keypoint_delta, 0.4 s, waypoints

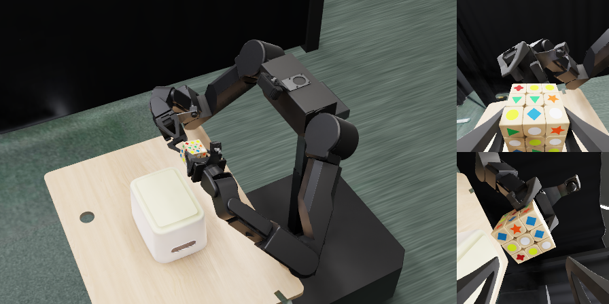R -148 1504 1465, 43 0 -90, -23 -97 -11, 77. L -98 1497 1417, -49 6 87, 85 26 46, 57. Base. Camera 1799, 0 73 69, 100 0 0

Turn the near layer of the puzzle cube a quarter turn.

R501502496490504495537489519 L493501498494484495515524507 B500500496
